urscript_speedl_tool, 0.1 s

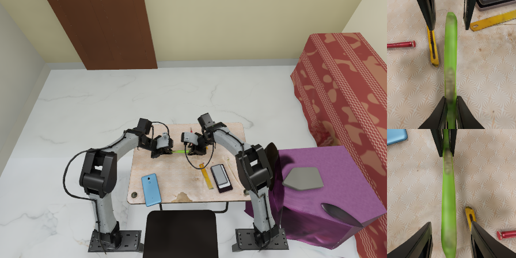R -30 903 474, -63 78 -3, 0 3 100, 41. L -132 908 470, 72 69 3, 3 2 -100, 10. Camera 983, -1 83 55, 100 1 0

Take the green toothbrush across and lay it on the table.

speedl(in_tool([-0.180, 0.101, -0.060, 0.23, 0.03, -0.31]), a=5) # right
rq_move(148) # right
speedl(in_tool([-0.147, 0.022, -0.113, -0.09, -0.08, -0.06]), a=5) # left
rq_move(255) # left
